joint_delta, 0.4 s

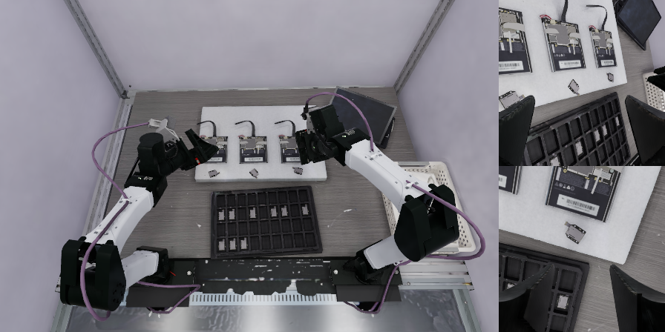R joints 25 86 66 -35 4 8, 334 -157 149, 56 18 -81, 28 -96 -2, 53. L joints -8 65 36 6 24 -38, 328 167 188, 77 -53 -36, -16 -70 70, 89. Camera -168 15 963, 50 2 -87, 0 -100 -2

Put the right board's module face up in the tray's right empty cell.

R521667650375441152488
